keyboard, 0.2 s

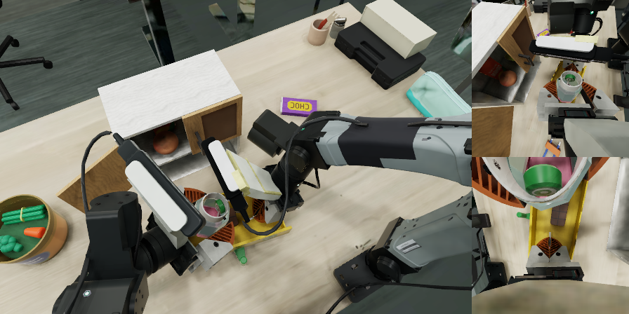R 54 631 188, -32 91 -27, -41 13 90, 3. L -46 531 153, 56 61 56, 67 8 -74, 63. Camera 659, 0 89 46, 100 0 0

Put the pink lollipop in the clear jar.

R> a3 r12 w5 i1 j1 x3 L> x15
